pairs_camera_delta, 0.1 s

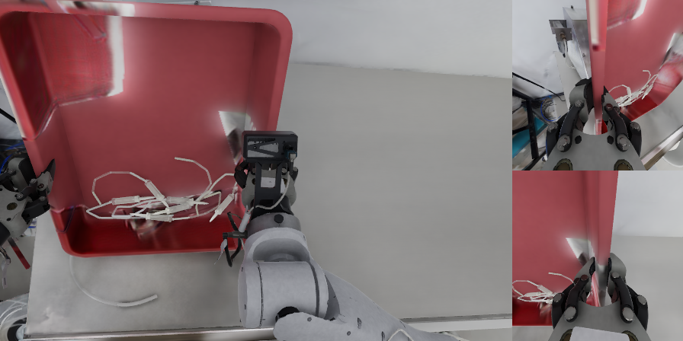R 10 -43 658, -9 -80 59, 99 0 15, 15. L -316 -6 627, 32 -69 65, 95 29 -15, 3. Camera 862, 17 -28 -95

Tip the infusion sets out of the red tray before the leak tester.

R: position x=+3 y=-2 z=-3 rotation rx=+0.4 ry=-0.4 rz=+0.7 grip=-15 | L: position x=-1 y=-3 z=-6 rotation rx=+1.0 ry=+0.1 rz=-0.1 grip=-3
